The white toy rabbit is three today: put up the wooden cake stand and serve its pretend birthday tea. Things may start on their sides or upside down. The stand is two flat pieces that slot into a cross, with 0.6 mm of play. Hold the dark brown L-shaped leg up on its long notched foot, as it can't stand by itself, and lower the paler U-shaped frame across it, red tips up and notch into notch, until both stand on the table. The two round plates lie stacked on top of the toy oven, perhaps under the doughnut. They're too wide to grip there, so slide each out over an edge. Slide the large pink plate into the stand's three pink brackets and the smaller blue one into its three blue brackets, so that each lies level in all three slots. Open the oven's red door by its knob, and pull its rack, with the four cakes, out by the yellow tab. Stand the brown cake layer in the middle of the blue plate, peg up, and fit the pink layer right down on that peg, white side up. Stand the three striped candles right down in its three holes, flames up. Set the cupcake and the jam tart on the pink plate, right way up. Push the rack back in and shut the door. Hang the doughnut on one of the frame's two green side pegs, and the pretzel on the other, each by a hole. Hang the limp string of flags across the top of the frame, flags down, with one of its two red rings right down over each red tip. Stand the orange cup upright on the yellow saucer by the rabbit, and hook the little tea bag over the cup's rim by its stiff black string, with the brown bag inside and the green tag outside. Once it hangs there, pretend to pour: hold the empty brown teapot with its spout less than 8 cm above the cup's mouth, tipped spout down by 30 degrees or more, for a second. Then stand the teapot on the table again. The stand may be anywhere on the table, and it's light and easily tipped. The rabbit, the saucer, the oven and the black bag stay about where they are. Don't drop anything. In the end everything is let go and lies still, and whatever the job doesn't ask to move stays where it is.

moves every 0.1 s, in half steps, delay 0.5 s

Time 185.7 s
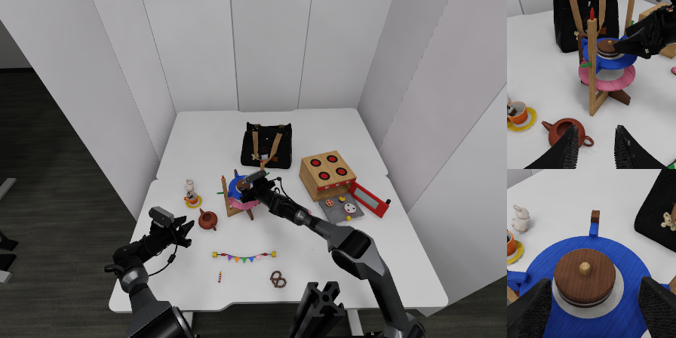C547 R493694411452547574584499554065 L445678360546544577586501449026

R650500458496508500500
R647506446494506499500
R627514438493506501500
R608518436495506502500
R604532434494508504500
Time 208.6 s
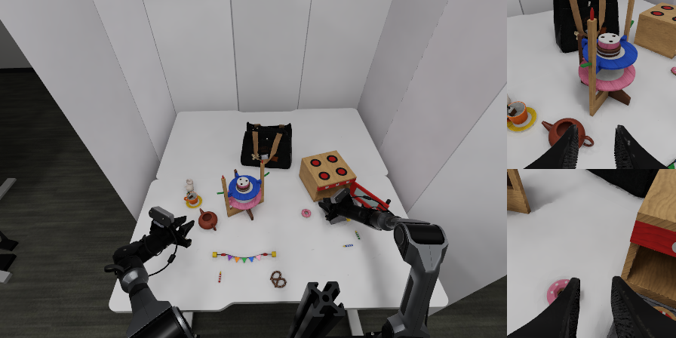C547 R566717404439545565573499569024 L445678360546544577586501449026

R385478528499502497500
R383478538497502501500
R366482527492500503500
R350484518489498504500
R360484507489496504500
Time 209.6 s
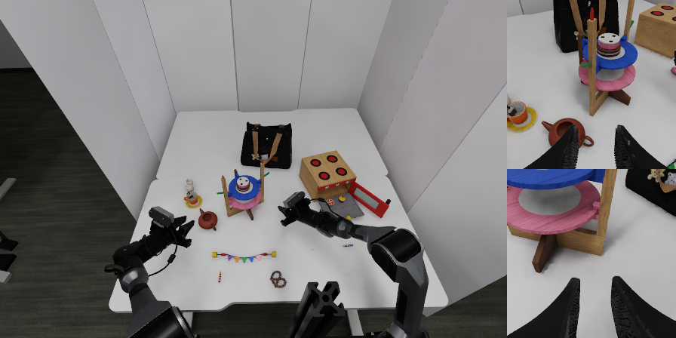C547 R522710396442549565573496568024 L445678360546544577586501449026

R456502537
R453502533
R466498520
R478494509
R486492502
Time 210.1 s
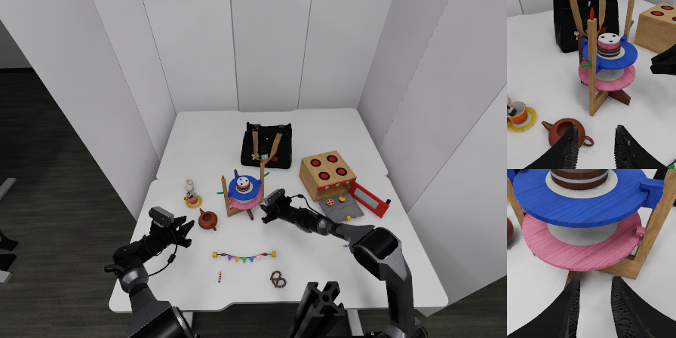C547 R506711399441550563573500568024 L445678360546544577586501449026

R488490503
R486490502
R488490501
R491492500
R494496499
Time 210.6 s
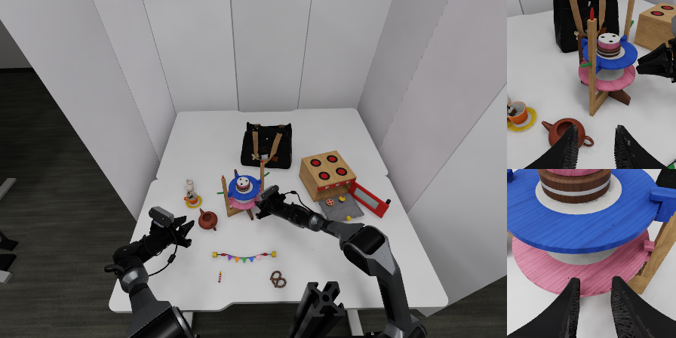C547 R502713404442551563574501567024 L445678360546544577586501449026

R497498501
hold
hold
hold
R522498499498504499504
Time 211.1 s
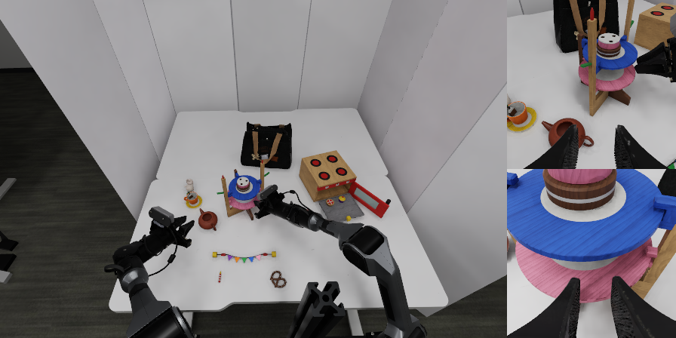C547 R500712404441550563573500568024 L445678360546544577586501449026

R545498499495508497500
R572498497493516497510
R592494497491520496509
R623494496487528494517
R647494492483534494513
R662494490481536493519
R667496488481538493514
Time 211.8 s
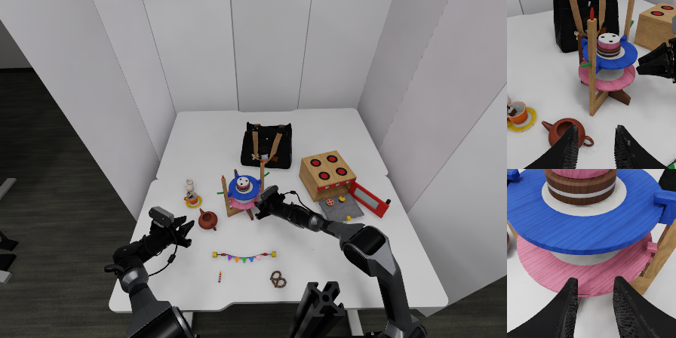C547 R503712403442551563574500567029 L445678360546544577586501449026

R666496485482538491520
R666496481482538491514
R666496481482538491512
R666498481482538491507
R657498481482534491500
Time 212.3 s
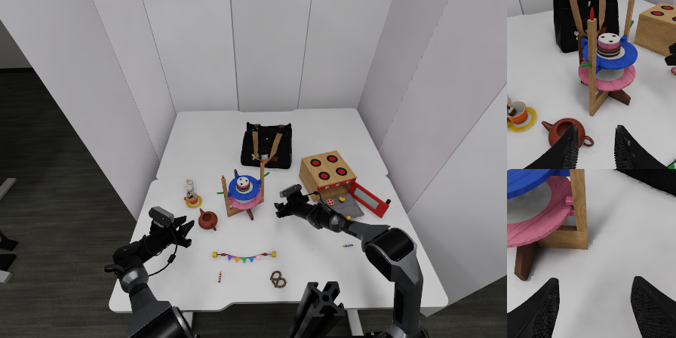C547 R528711402457560567586503552057 L445678360546544577586501449026

R647498479482532491500
R617498482485526495500
R592498484488520497500
R552500487495512497500
R526500492498506499500
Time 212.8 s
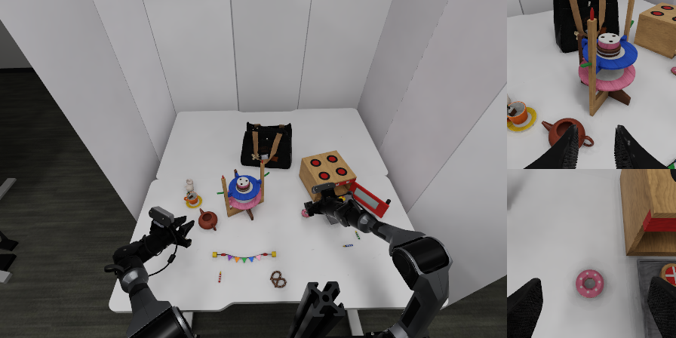C547 R561709399479571568596501528079 L445678360546544577586501449026

R512500493
R510500494
R510500494
R509500495
R506500496
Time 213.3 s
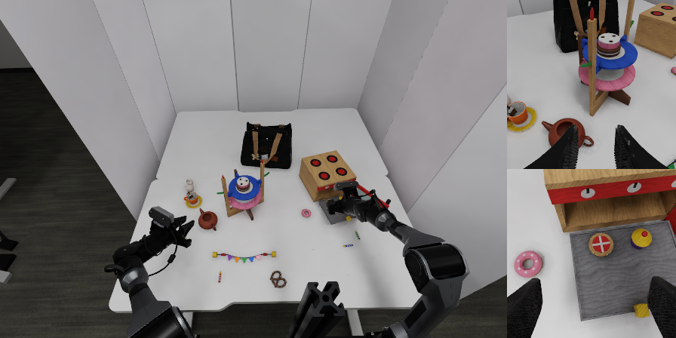C547 R580709397492576564599499514079 L445678360546544577586501449026

R505498498
hold
hold
hold
hold
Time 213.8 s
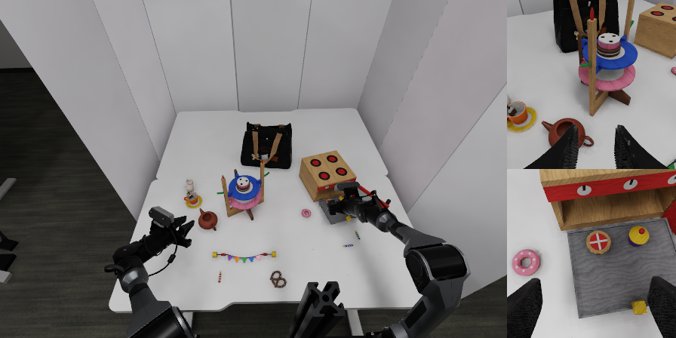C547 R581709397492576564599499513079 L445678360546544577586501449026

R519502511510498494500
R540504523519494487500
R549498532528494491500
R549496536533496496500
R532500526529490498500
R516504517524482496500
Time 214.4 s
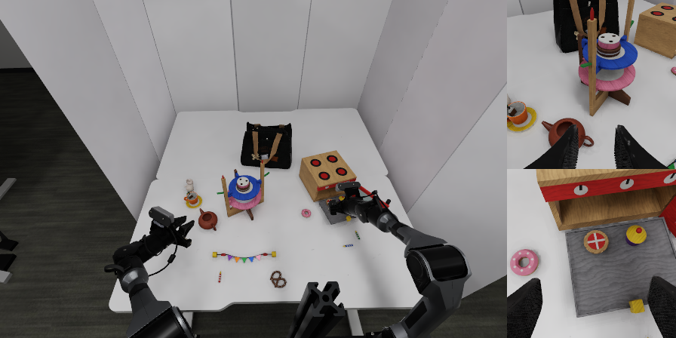C547 R582709397493576564599499513079 L445678360546544577586501449026

R501508521526468497496
R494512526529456496500
R485514537526452501486
R480514543522452504488
R475518539514458509487
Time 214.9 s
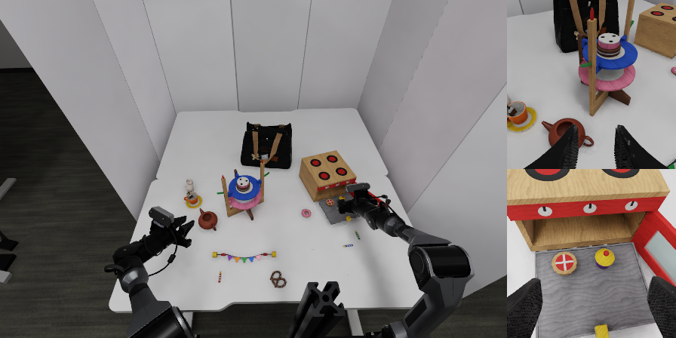C547 R592708401494563577599492515079 L445678360546544577586501449026

R476520533506462510491
R474540517497458512489
R473558505489454515493
R478562490484458515500
R484556483483464512500
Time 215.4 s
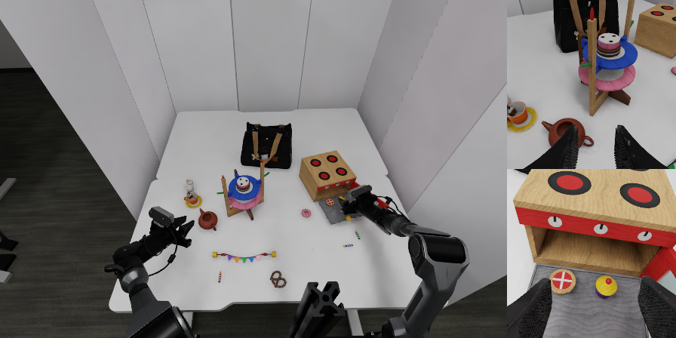C547 R592711408472550582591487539063 L445678360546544577586501449026

R488532488488478507500
R492514494493488506500
R496504500498496504500
R497504501
R499504502
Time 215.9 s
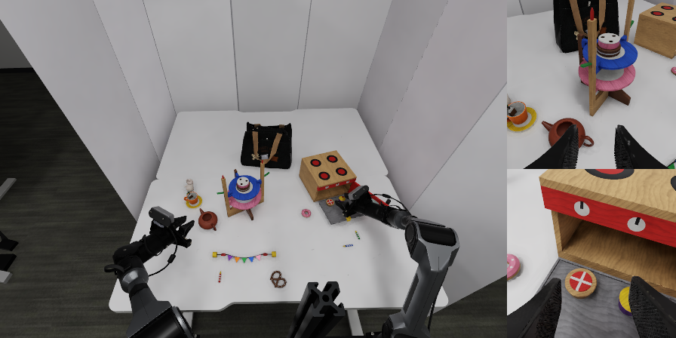C547 R588720410447549569578496563051 L445678360546544577586501449026

R497504501
R498502504
hold
hold
hold
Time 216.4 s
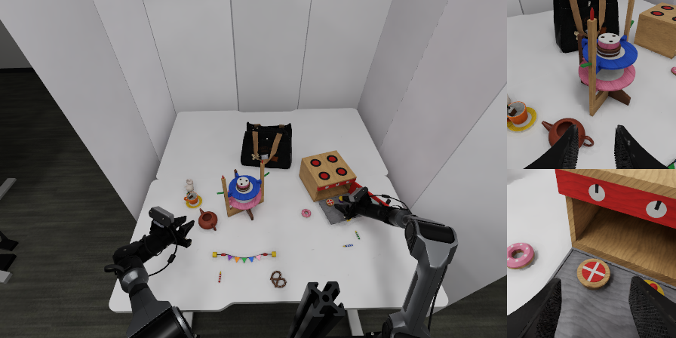C547 R587722408441550563573500568051 L445678360546544577586501449026

hold
R486512516
R473526529
R468534536
R461538537
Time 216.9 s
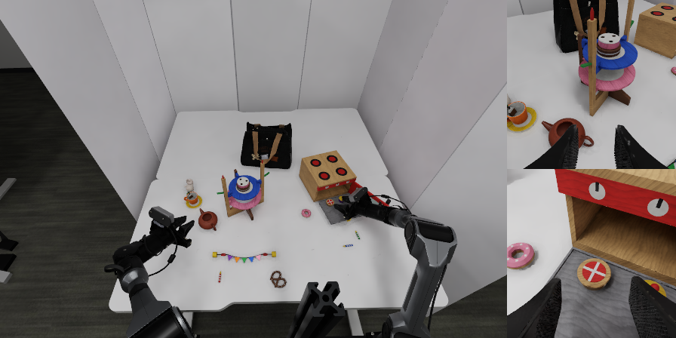C547 R587723408440550563573501568051 L445678360546544577586501449026

R470536530
R477534525
R489522515
R494512508
R497504505
R498504504
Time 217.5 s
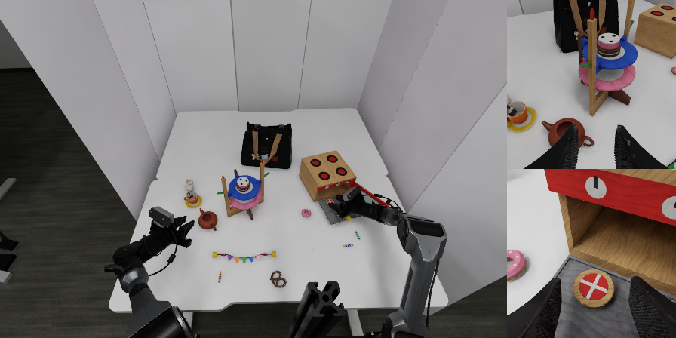C547 R582728414440549563573502568051 L445678360546544577586501449026

R496504503
R497504501
hold
hold
hold
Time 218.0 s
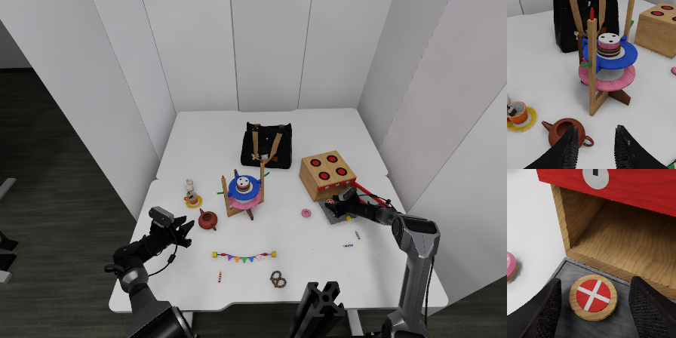C547 R581731416440549563573502568051 L445678360546544577586501449026

hold
R498500499500498500472
R496500498500498500472
R496474498500500500486
R495450496500500500489
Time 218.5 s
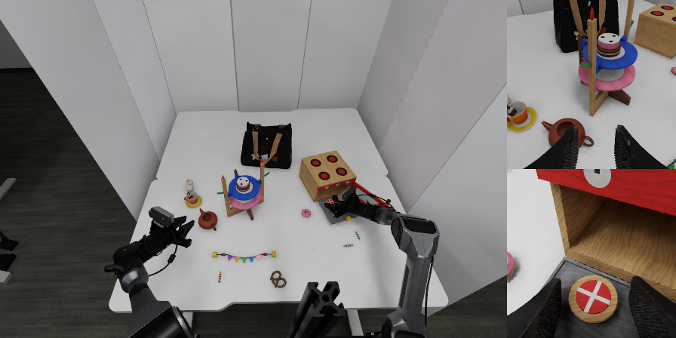C547 R580732416441550563573501568051 L445678360546544577586501449026

R475430484504498502489
R453424469507498503489
R424436444509498504490
R407444430511500505490
R418456426509502504490
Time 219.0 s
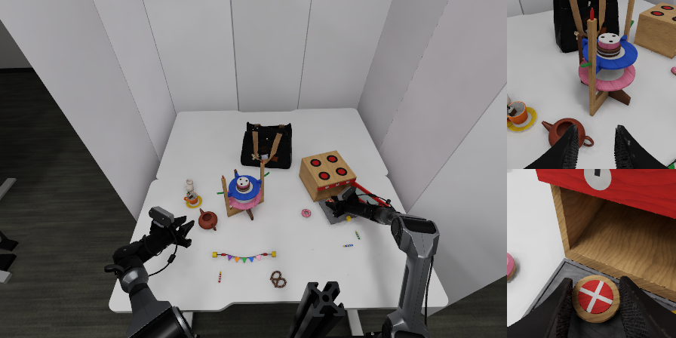C547 R580730417441550563574501568034 L445678360546544577586501449026

R436464430510502502490
R444474427507504499490
R444478423506506496490
R421480443503506495490
R403478466503506495490
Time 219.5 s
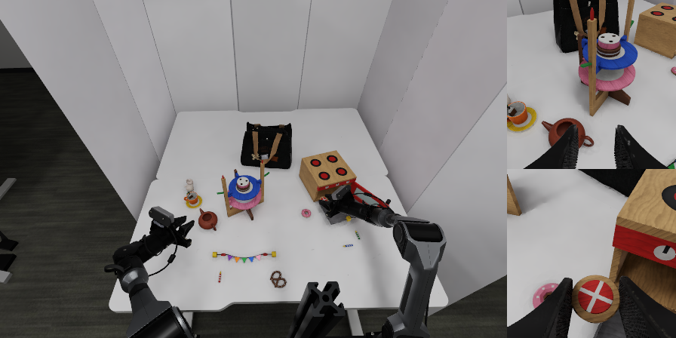C547 R567717408439545565573499568034 L445678360546544577586501449026

R402482496500504496490
R411486515
R399484527496502500490
R383488527493500501490
R368492513488498501490
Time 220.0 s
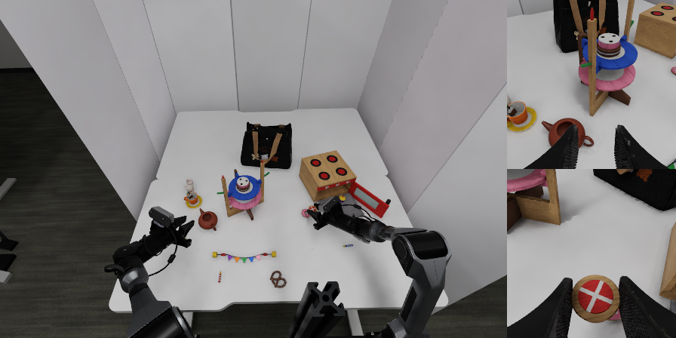C547 R552713394441544568574496567034 L445678360546544577586501449026

R362492501488496503490
R385494495488498503490
R408496494489498504490
R439502507494500504490
R455506521
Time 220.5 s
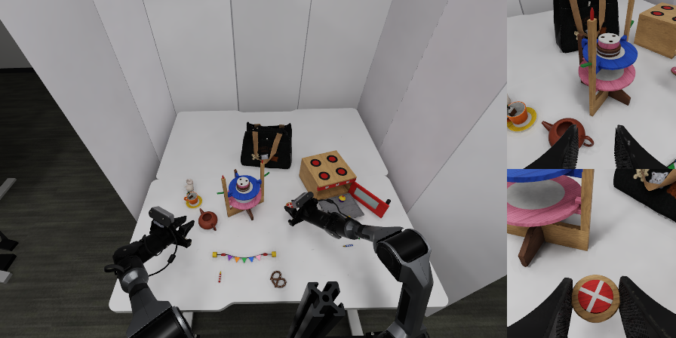C547 R529710397443546567574495567034 L445678360546544577586501449026

R466508530
R468508531
R468506531
R467504528
R478502518
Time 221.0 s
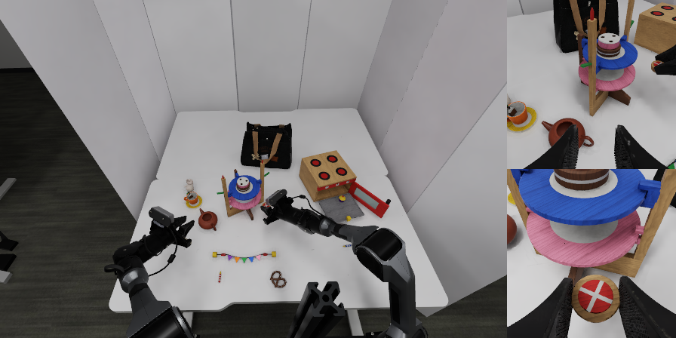C547 R507710397441550563573499569034 L445678360546544577586501449026

R489500508
R496496503
R497496501
R497494501
R497496501
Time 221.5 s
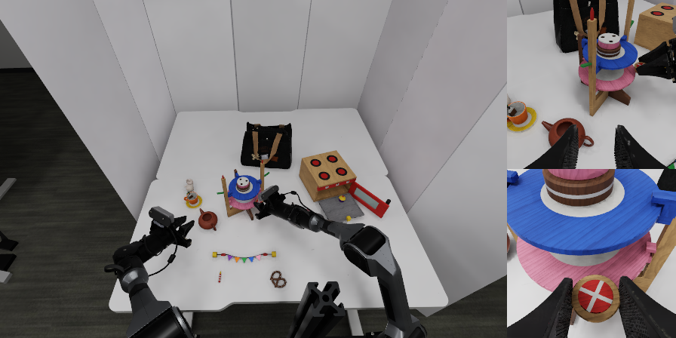C547 R501712404441550563574502567034 L445678360546544577586501449026

hold
hold
hold
hold
R488504512
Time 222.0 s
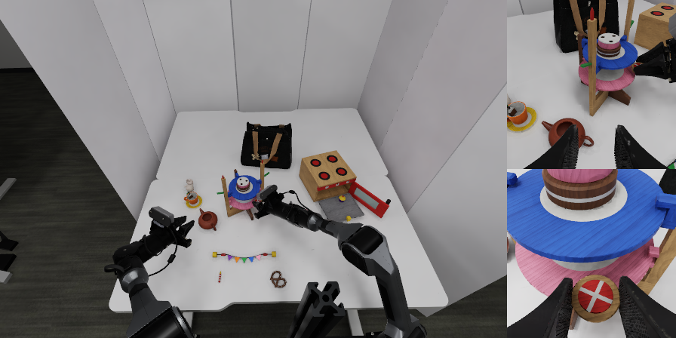C547 R500712404441550563574501568034 L445678360546544577586501449026

R476510522
R475514524
R483518518
R491512509
R497506505
hold
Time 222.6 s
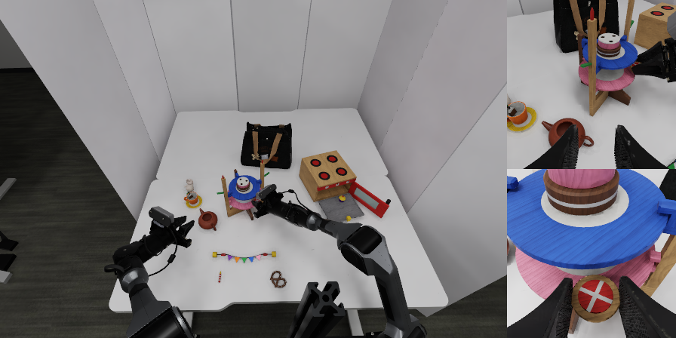C547 R499712406440549563573501568034 L445678360546544577586501449026

R502504501
R502504501
R502504501
R502504501
hold
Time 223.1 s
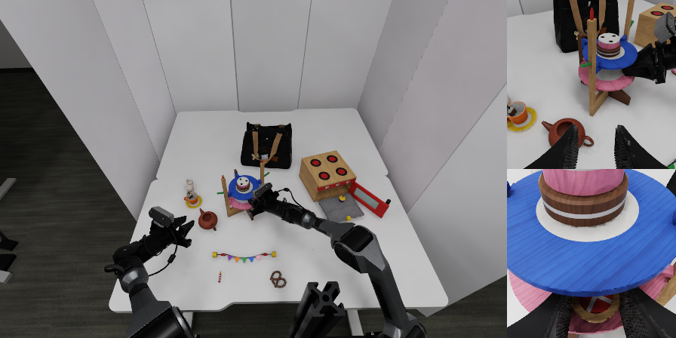C547 R495714408440549563573501568034 L445678360546544577586501449026

hold
R503504499498500499514
R501504498498500499509
R501504498
hold
R512484488
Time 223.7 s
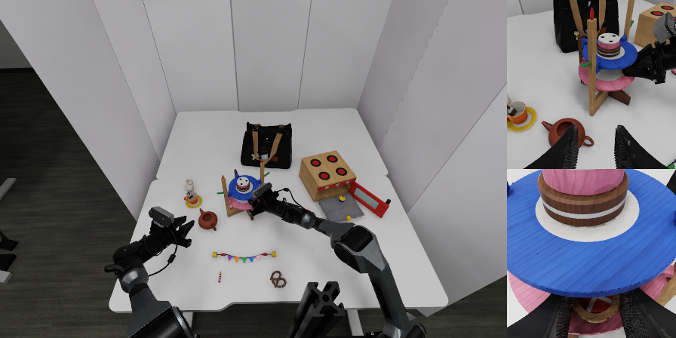C547 R495714409440549563573501568034 L445678360546544577586501449026

R526468477
R543458469500502500500
R550448468
R566464482503508504500
R578482499502514505500
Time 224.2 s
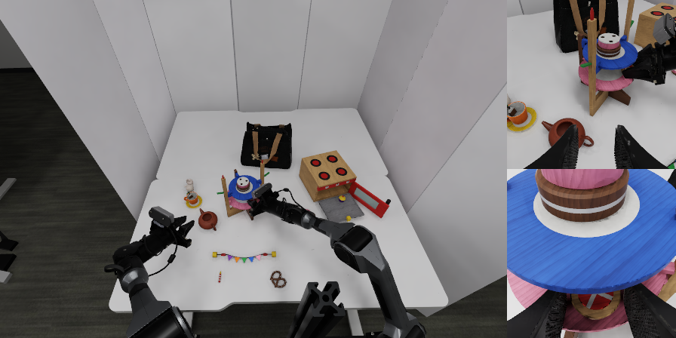C547 R496715408441550563573501568043 L445678360546544577586501449026

R611500513503520504500
R637510518505526504500
R658512521505530504500
R665510525505534503500
R666508523505534503500
